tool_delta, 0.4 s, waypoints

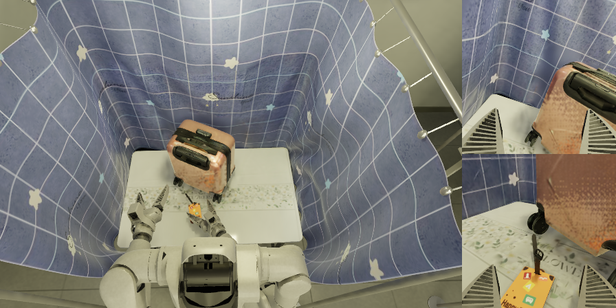R -162 1462 550, -53 41 74, 81 1 58, 119. L -320 1113 492, -4 37 93, 94 -29 16, 119. Camera 1521, 1 85 52, 100 -1 0

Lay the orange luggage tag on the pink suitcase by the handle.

R504501502500501499499 L500500500500500500499
